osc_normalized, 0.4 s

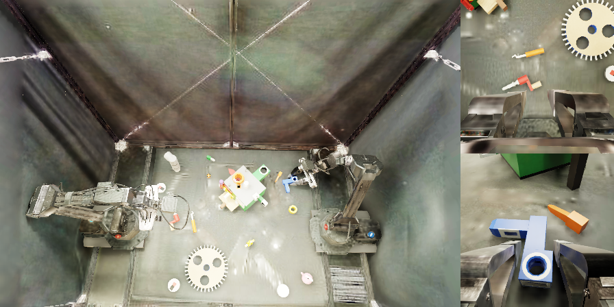R 245 -302 16, -26 82 -51, 96 28 -4, 35. L 2 254 275, 0 -29 -96, -100 0 0, 24. Camera -223 0 1250, 44 0 -90, 2 -100 1

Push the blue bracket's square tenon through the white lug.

[0.049, -0.148, 0.098, -0.008, -0.010, 0.002, -0.18, 0.000, 0.000, 0.000, 0.000, 0.000, 0.000, 0.17]
